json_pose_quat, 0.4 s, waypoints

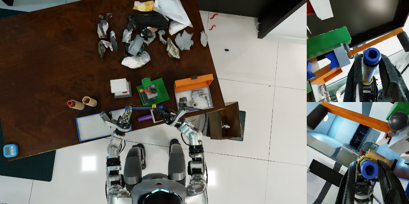R 342 -9 170, 55 79 25, 47 -5 -88, 25. L 349 98 165, 80 -43 42, -43 7 90, 18. Camera 261 5 1189, 10 -1 -99, -5 -100 0
{"right": {"position": [0.342, -0.009, 0.170], "rotation": [0.685, -0.611, 0.054, -0.393], "gripper": 0.025}, "left": {"position": [0.349, 0.098, 0.165], "rotation": [0.688, 0.482, 0.246, 0.484], "gripper": 0.018}}

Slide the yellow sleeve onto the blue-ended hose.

{"right": {"position": [0.342, -0.005, 0.169], "rotation": [0.682, -0.614, 0.050, -0.394], "gripper": 0.000}, "left": {"rotation": [0.689, 0.482, 0.245, 0.484], "gripper": 0.000}}
